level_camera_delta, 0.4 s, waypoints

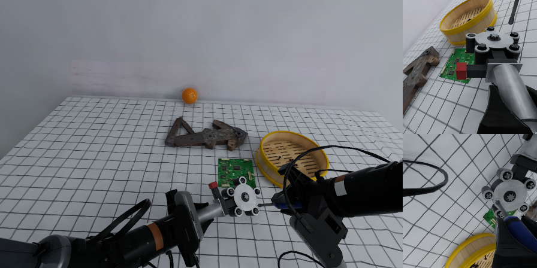R 178 353 180, -32 88 35, -65 -48 60, 20. L 26 422 187, 73 41 54, 35 45 -82, 29. Camera 512, 3 68 74, 100 -4 0

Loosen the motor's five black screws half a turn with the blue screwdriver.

R483480545463597538480 L500500500500500500471
